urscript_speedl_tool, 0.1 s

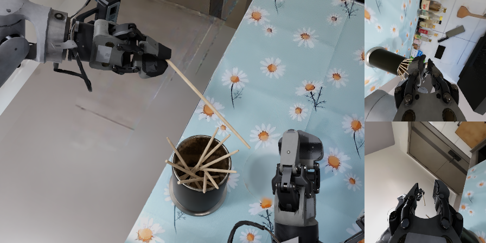R 154 447 191, 1 -39 92, 55 77 32, 37. L -30 476 345, 94 33 2, 31 -92 22, 5. Camera 757, 0 90 43, 100 0 0

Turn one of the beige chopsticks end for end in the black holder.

speedl(in_tool([-0.022, -0.001, 0.000, 0.00, 0.00, 0.00]), a=5) # right
rq_move(178) # right
speedl(in_tool([-0.038, -0.069, 0.023, -0.17, 0.13, -0.66]), a=5) # left
rq_move(255) # left
